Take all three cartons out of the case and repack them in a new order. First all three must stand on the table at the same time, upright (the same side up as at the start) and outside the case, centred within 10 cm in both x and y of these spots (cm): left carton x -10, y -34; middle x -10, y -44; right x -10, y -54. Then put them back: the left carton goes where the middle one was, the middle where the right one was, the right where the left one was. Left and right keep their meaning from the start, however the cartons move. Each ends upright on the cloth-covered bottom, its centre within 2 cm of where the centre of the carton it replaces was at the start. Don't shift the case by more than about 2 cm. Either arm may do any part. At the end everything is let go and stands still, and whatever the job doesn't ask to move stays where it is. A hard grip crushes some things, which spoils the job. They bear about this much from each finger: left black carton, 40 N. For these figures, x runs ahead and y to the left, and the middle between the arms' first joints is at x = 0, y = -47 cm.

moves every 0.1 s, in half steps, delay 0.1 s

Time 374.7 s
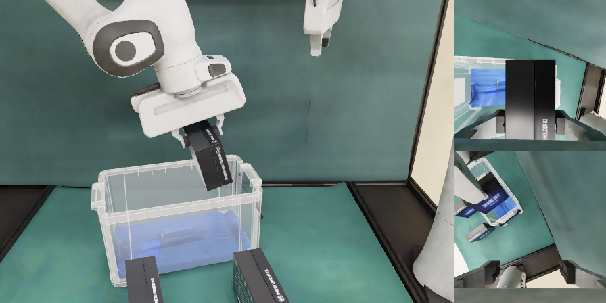C525 R547543457501600501536499593078e645483388 L488582433524597507593475526054e384474394

L516602502
L518612503
L517592505
L517592505
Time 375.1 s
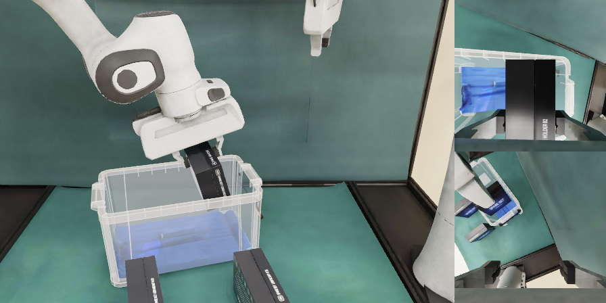C525 R547543457501600501536499593078e645483388 L488595433524597506593475526054e391475398

L517586505
L517568505
L517566505
L518560503
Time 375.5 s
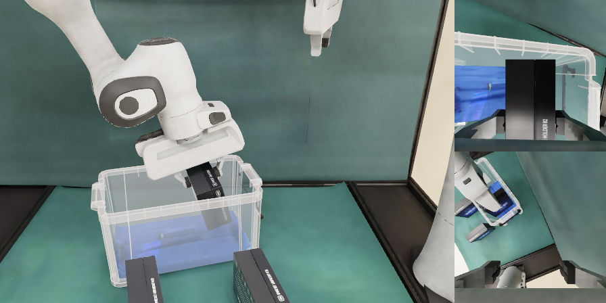C525 R547543457501600501536499593078e645483388 L488605433524597506593475526054e399478404

L519556501
L522544500
L522540498
L524536499
